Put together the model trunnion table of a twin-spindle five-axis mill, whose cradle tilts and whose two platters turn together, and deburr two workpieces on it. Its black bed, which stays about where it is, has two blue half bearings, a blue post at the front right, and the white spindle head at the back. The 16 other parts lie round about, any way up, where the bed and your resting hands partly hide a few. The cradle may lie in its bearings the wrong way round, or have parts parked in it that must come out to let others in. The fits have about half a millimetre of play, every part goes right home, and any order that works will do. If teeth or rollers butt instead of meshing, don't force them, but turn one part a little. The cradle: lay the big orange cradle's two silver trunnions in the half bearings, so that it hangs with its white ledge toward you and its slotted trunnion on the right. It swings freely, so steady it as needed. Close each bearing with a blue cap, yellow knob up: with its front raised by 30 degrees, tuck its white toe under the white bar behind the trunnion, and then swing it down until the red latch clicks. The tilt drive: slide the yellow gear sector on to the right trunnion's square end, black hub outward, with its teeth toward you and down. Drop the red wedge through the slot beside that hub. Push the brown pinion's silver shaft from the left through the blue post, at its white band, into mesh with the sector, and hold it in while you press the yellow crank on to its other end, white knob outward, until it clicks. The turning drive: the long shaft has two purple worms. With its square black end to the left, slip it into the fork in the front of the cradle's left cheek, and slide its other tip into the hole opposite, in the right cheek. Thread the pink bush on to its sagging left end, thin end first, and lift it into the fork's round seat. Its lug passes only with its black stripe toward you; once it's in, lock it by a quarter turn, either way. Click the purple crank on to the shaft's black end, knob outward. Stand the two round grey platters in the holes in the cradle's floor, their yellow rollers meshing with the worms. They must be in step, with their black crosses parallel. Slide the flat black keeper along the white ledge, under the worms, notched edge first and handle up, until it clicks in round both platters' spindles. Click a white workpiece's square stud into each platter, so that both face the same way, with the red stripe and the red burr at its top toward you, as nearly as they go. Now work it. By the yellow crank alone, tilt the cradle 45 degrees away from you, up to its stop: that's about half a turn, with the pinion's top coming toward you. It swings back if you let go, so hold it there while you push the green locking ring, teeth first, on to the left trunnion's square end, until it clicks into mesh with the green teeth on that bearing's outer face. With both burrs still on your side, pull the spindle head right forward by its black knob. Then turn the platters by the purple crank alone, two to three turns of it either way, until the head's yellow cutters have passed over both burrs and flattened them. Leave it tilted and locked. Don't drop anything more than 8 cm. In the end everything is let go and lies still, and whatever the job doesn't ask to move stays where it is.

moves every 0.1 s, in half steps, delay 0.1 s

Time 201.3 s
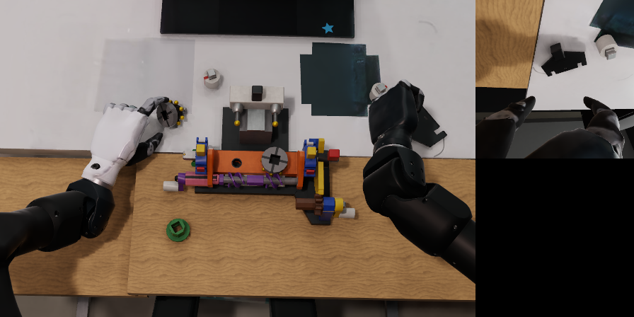C570 R568748356553581523476489596055e593709278 L468767366559566547521431570057e415717295

hold
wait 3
L503508508497498488500
L508516513491494479500
L512522513487492477500
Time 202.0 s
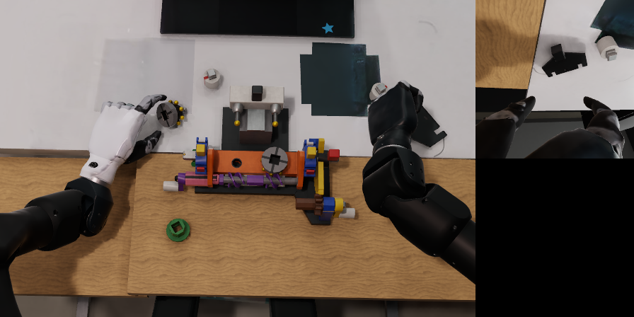C570 R568748355554581523476489596055e593709278 L466767367561564548517431571057e416718295

L521520506487496477500e512546480
L517512506492498483500e504540479
L505508505494496487500
L504506502497498492466
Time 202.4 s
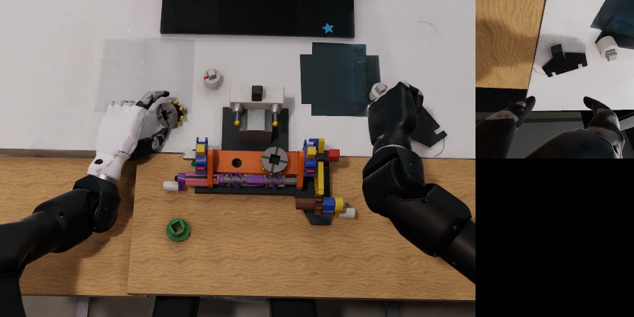C570 R568748355554581523476489596055e593709278 L468770370567559546506435575057e417724292

L508502499498500496466
L508500499498500498487
L508500499500500498488
L506500499500500498488
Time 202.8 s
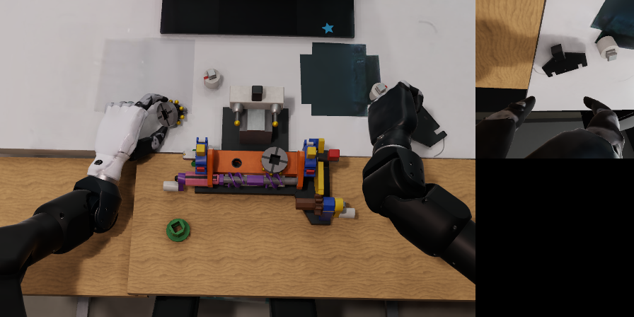C570 R568748355554581523476489596056e593709278 L468770370567558546505435576043e418725292

L506500499500502498488
L502482500
L498466502
L498450504
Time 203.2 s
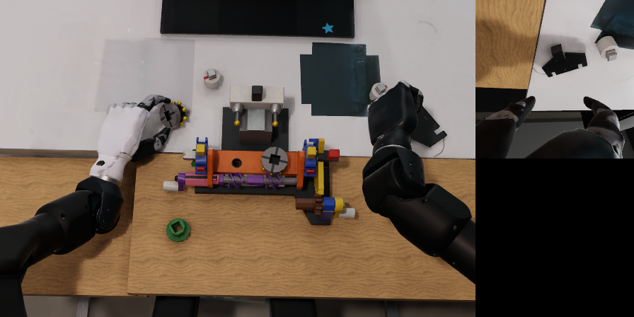C570 R568748355554581523476489596056e593709278 L470770369568558544505436577043e417725292

L495438509e464472498
L495454507e473486495
L495476505
L494496501
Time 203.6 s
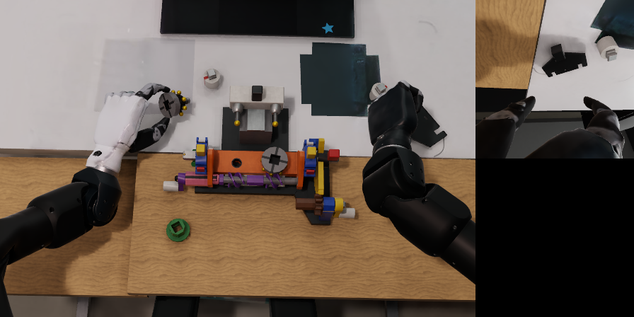C570 R568748355554581523476489596056e593709278 L470761370568557545504435576043e413721292

hold
hold
L494500501
hold
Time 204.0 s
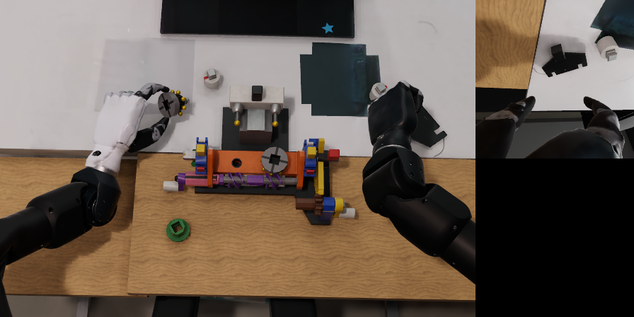C570 R568748355554581523476489596056e593709278 L469761370568557545504435576043e412720292

hold
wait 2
L502514500
L502528500
L502532498
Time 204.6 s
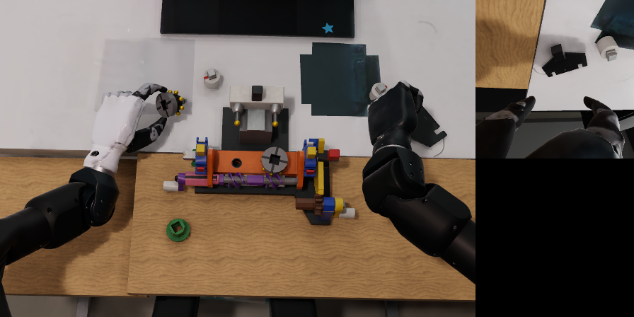C570 R568748355554581523476489596056e593709278 L468762370568558546504435576043e412721292

L509528495
L510522497
L508518497e507524489
L506516497e505524487
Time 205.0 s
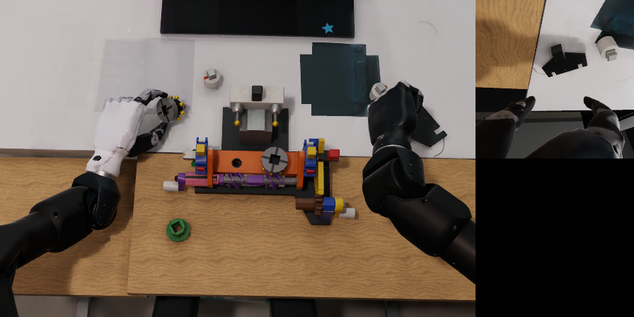C570 R568748355554581523476489596056e593709278 L468767370567558545505435576043e415725291

L502518498
L504512500
L508506499
L508502499
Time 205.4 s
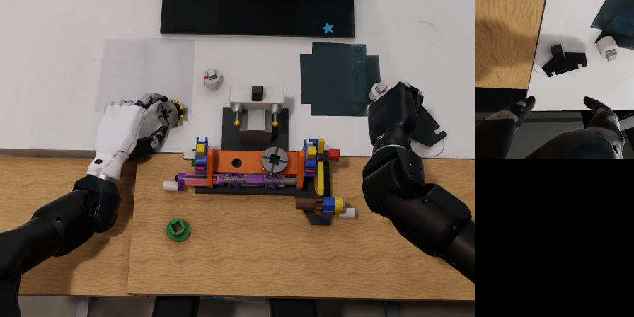C570 R568748355554581523476489596056e593709278 L468770370567559545505435576043e416728289

L506502497498502500520
L506504497498502500520
L504500498500500498510e499510494
L504500500e499510494
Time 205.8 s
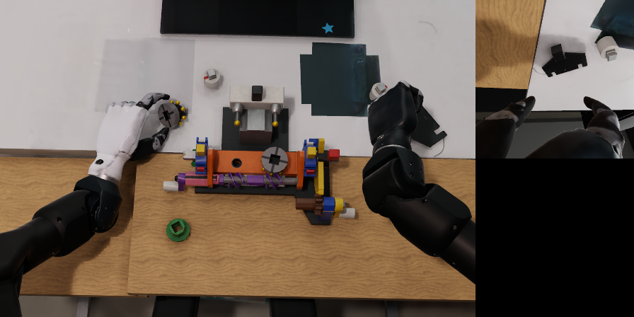C570 R568748355554581523476489596056e593709278 L469770370567559545506436576052e416728289

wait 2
L504500500
L504500500
L504500500
hold
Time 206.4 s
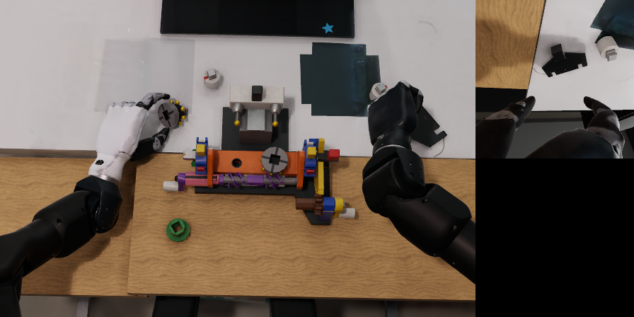C570 R568748355554581523476489596056e593709278 L469770369568558545505436576052e416729289

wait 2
L502502500
L504504500500498502500
L504502502
L502500504
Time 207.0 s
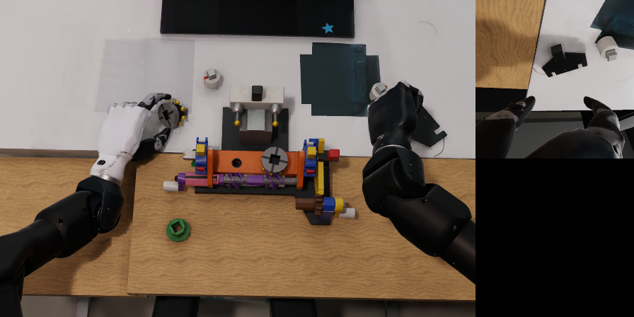C570 R568748355554581523476489596056e593709278 L469771370567559545505436577053e416729289

L500498504500498500471
L500498502500498500471
L500498502500498500488
L500498500500500498488
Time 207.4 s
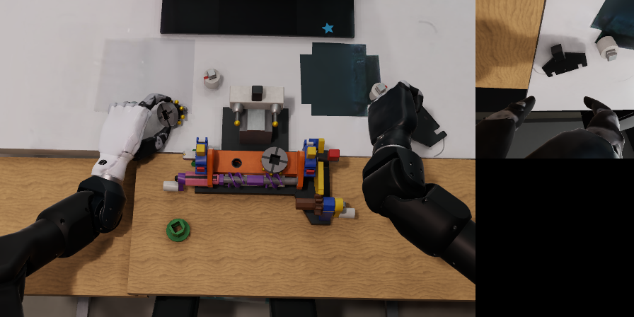C570 R568748355554581523476489596056e593709278 L469771370566559546504436577044e417729289

L500498500500500498488
L500482502
L498466502
L498452502
L493440507
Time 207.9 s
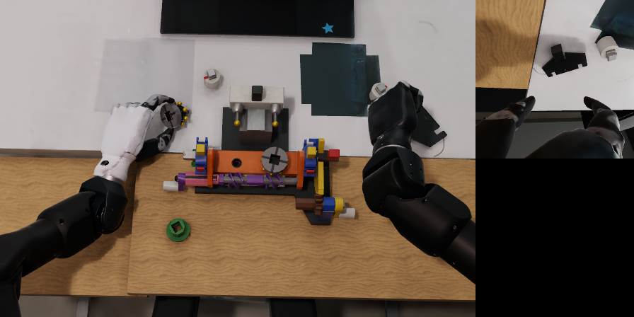C570 R568748355554581523476489596056e593709278 L471768369567559544504437578044e415728289

L495456507
L497476504e490496497
L496494502e495504495
L496498500
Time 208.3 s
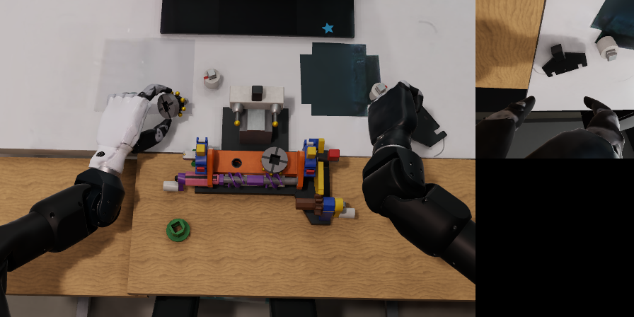C570 R568748355554581523476489596056e593709278 L471761370567559545504436577044e412724290

L494504499
L496502500
L496500500
hold
hold
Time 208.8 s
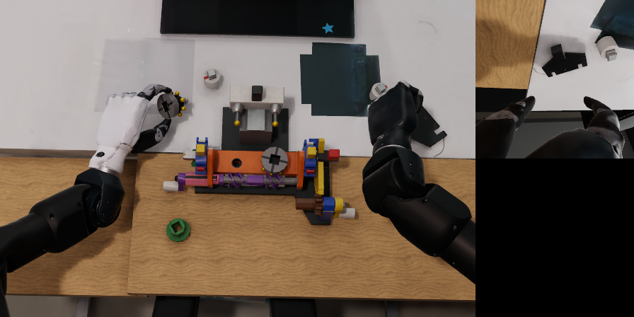C570 R568748355554581523476489596056e593709278 L470762370567559545504436577044e412724290

hold
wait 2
L511462491497506510490
L522424483494510521490
L532390482496514521490
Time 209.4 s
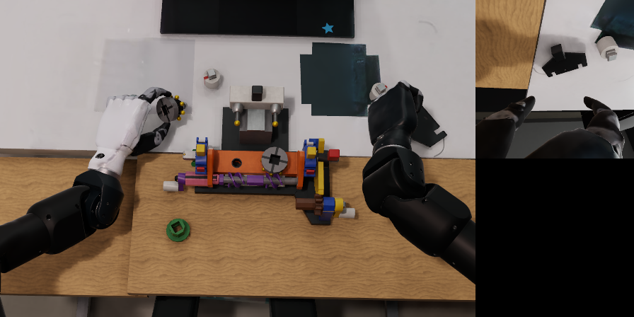C570 R568748355554581523476489596056e593709278 L471761368564564542509440579044e409721290

L536382482498514520490
L543398473495516527490
L548412468492520533490
L561434458489526544490
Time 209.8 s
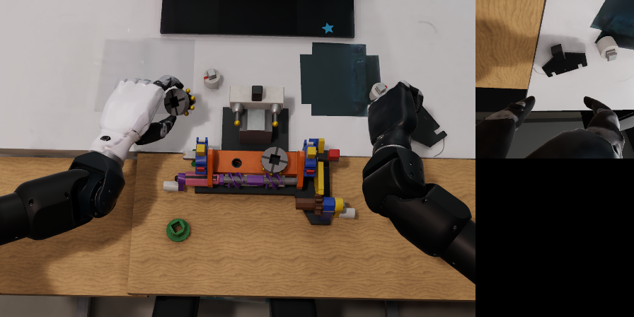C570 R568748355554581523476489596056e593709278 L477743363554577533526447581044e406702295

L571450451488530550490
L580474446488532554490
L586486445489536560490e639344536
L579512452491534556490
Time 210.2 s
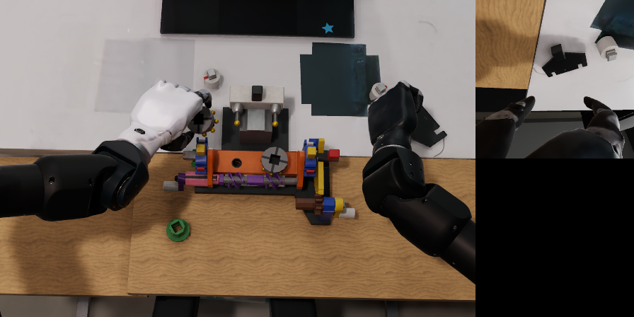C570 R568748355554581523476489596056e593709278 L488741353528595514555472579044e417679302

L570534459494530547490
L551552470494520535490
L536558478495514525490e592496507
L517550492497506512490e565504504
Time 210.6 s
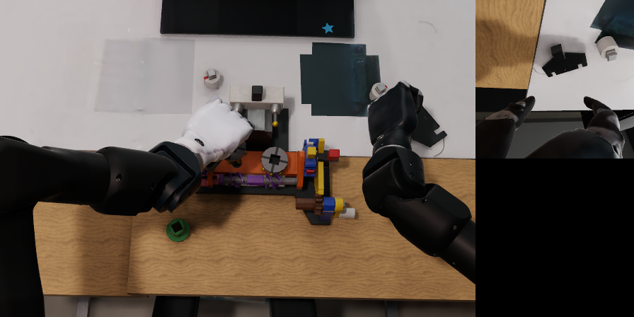C570 R568748355554581523476489596056e593709278 L499749345502600504572496569044e438669305

L510540501
L504522503
L502512500
L504504498
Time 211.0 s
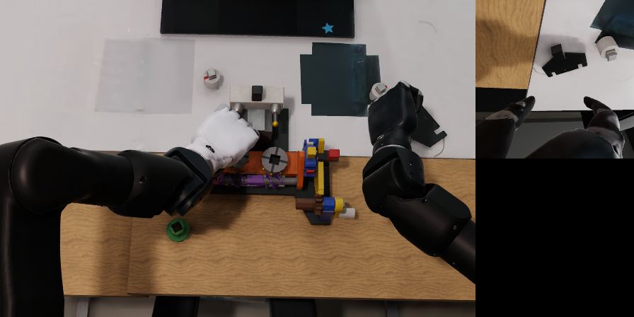C570 R568748355554581523476489596056e593709278 L500754345498600504573499568044e445670306

L506502497
L506500499
L504502500
L504500500
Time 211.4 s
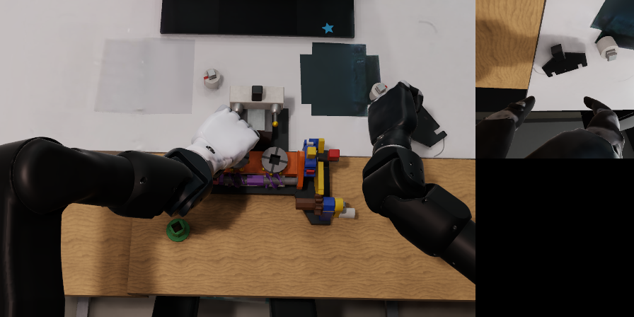C570 R568748355554581523476489596056e593709278 L501755345498600504573499568044e445671306

hold
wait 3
L496502502498502500490
L495506505496502500490
L495508505
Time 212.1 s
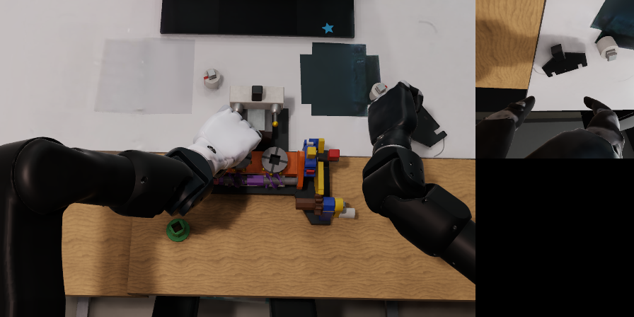C570 R568748355554581523476489596056e593709278 L502755345499600503574499567044e446671306

L498512502e524492497
L498516498e528494499
L500514500
L500506502
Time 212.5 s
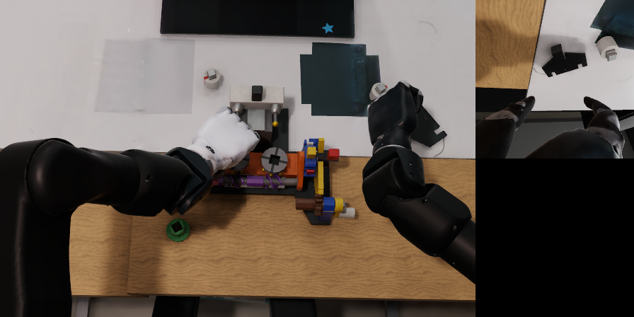C570 R568748355554581523476489596056e593709278 L501758345498600502574500567044e448671306

hold
hold
hold
hold
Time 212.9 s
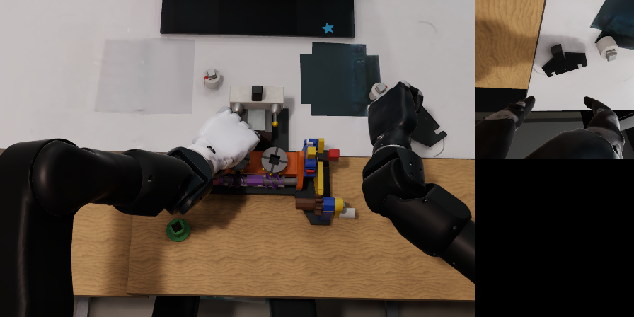C570 R568748355554581523476489596056e593709278 L501758345498600503574500567044e449671306

L500506498
L498510496502500500490
L498514496
L498516496
L498514496502500502490e520502500
L498512500e522500499
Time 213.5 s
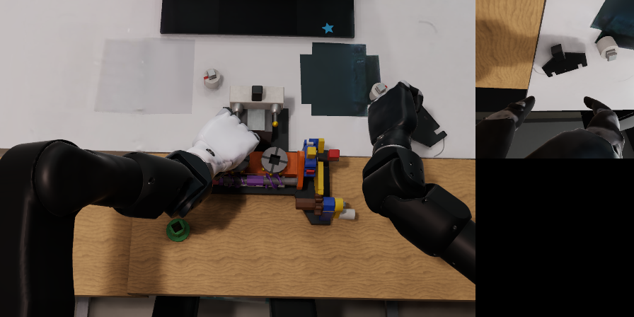C570 R568748355554581523476489596056e593709278 L501760345499600504574498567044e449672306

L498510498
hold
hold
hold
